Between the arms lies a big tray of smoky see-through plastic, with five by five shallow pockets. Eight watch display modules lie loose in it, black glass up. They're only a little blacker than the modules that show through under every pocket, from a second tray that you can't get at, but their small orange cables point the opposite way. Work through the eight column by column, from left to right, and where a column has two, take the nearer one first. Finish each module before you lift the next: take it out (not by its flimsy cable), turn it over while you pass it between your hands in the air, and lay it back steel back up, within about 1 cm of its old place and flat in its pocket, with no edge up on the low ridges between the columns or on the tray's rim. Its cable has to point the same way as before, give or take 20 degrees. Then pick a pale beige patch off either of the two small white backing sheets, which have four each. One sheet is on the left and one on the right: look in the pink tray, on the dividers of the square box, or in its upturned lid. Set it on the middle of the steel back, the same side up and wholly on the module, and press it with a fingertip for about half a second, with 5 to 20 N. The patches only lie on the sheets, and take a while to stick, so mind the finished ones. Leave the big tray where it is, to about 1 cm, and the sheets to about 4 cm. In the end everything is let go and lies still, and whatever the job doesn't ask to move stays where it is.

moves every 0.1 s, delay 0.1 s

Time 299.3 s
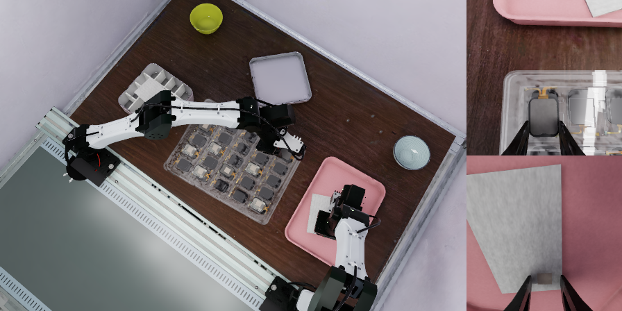C574 R572791276499600500596501471029 L541790336546585474450500413034

R499503500499499500485 L500499500500500500505
R500501500
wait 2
R500501500499499500507
L500494500500500499500
L501489501500500498500
R501497501501500499500 L502475501500500495500
R502492503503500498500 L503461500500500493500
R503482507508499496500 L503444502501499490500
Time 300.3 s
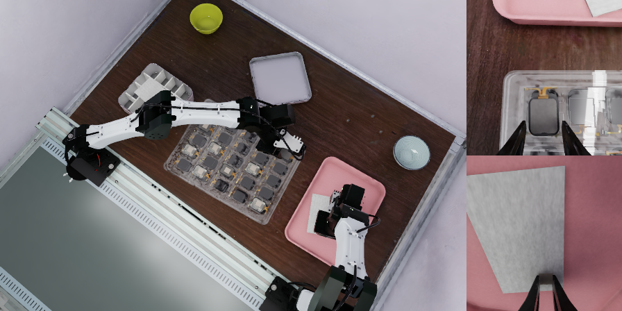C574 R572791276499600500596501472015 L541790336546585474450500413040

R504472512512499494500 L503427504501499487500
R502466520515495493500 L493423507501500486500
R499465525515492493500 L484427509501500487500
R495474529510488494500 L471445512501501490500
R494479532507485495500 L466459515500502492500
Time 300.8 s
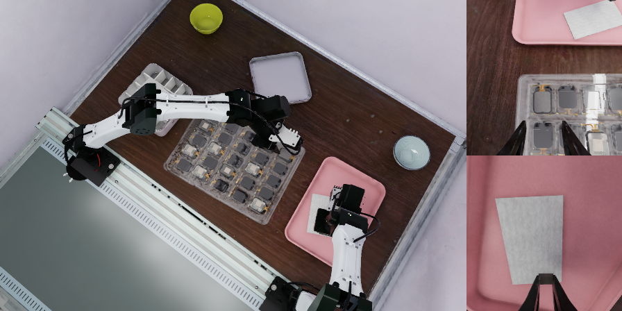C574 R571784280504599511597499477015 L537773337553581474451504413040

R494483532506485496500 L467470515500502494500
R494489530503485496500 L466475514499503494524
R493492528502485497500 L466476511499504494524
R492492530502484497500 L462476510499505495515
R492491531502484496500 L462473510499505494500
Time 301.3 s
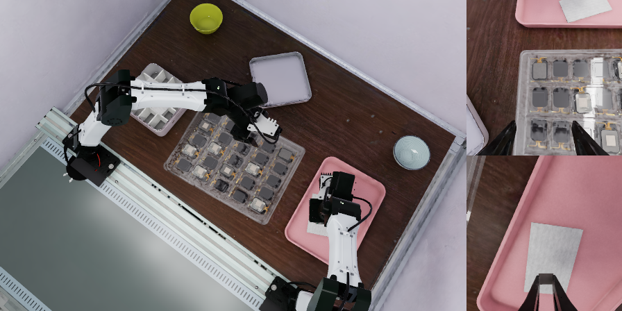C574 R567782290503599514600497497015 L521769343552582475452504413063

R492491531502483496500 L461473510499505494500
R491491531501483497500 L460477510499506495500
R492491530501483497500 L459479509499506496500
R492491530501483497500 L458481509499506496500
R491492528501483497500 L455484508498506498500
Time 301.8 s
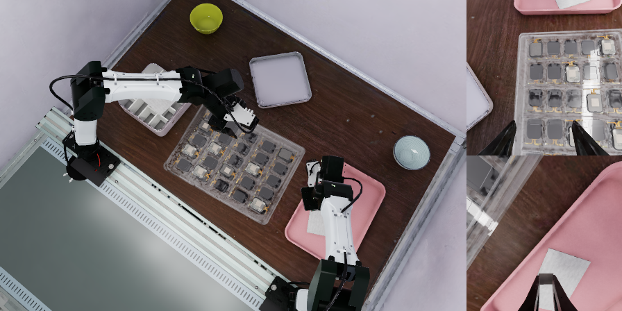C574 R562781300502599513598496518015 L505764349552581474450504414064

R490492528501483497500 L453485507498506498500
R490492528501483497500 L452486507498506499500
R490491529501483497500 L450489505497506500500
R490491529501482497500 L450489504497506501500
R490491529501482497500 L449490504497506501500
